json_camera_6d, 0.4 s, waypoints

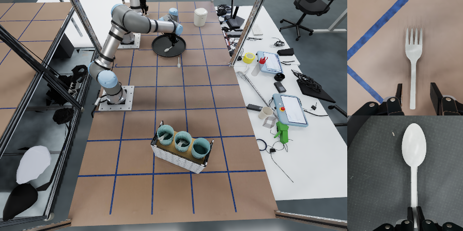R -5 -719 1514, -1 49 87, -70 -63 34, 8. L -348 -1239 1790, 0 48 88, 76 57 -31, 40. Camera 1022, 0 -48 -88
{"right": {"position": [-0.005, -0.719, 1.514], "rotation": [-0.714, 0.608, -0.347, -0.700, -0.628, 0.339], "gripper": 0.008}, "left": {"position": [-0.348, -1.239, 1.790], "rotation": [0.645, -0.670, 0.367, 0.764, 0.568, -0.306], "gripper": 0.040}}

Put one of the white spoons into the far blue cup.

{"right": {"position": [-0.004, -0.727, 1.502], "rotation": [-0.720, 0.605, -0.340, -0.694, -0.634, 0.341], "gripper": 0.000}, "left": {"position": [-0.349, -1.239, 1.791], "rotation": [0.647, -0.669, 0.365, 0.762, 0.568, -0.309], "gripper": 0.040}}
